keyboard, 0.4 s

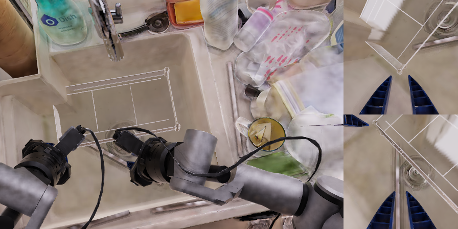R -97 992 155, -51 84 18, 49 10 87, 20. L -290 974 172, -6 90 43, 73 33 -59, 32. Camera 910, 0 96 27, 100 0 0

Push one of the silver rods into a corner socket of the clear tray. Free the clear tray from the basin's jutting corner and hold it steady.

R> a5 f17 s5 x1 L> a1 f7 w1 k1 e1 j1 x1
